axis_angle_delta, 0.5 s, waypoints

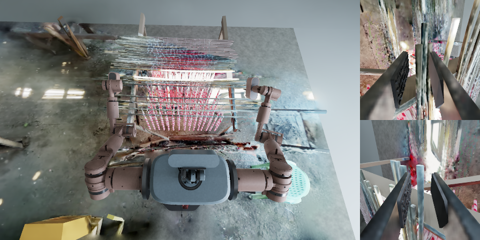R 707 -470 706, 58 -1 -82, -82 -1 -58, 23. L 707 491 735, 58 5 -82, 82 -6 57, 23. Camera -47 51 1908, 36 -1 -93, 1 -100 2

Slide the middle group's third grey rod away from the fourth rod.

right position: 1.4 -0.1 -1.8; rotation: 0.53 -0.48 -0.70 0.1; gripper: 2.1
left position: 1.2 0.0 -1.6; rotation: 0.48 0.82 -0.31 0.1; gripper: 2.2
